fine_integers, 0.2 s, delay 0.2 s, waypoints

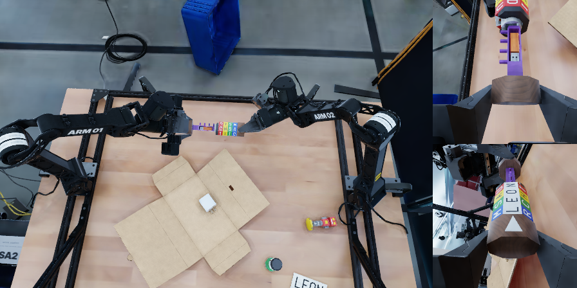R 194 -62 113, -42 89 -18, 37 -1 -93, 46. L 196 114 112, 29 -65 -71, -92 1 -39, 46. Camera -224 7 992, 38 1 -92, 5 -100 1
19391,-6154,11318,-16210,-6599,820,4596,19582,11398,11225,17640,-20678,10842,4587

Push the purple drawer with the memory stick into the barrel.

19446,-6201,11225,-16168,-6701,714,1,19690,8626,11185,17649,-20497,10664,21
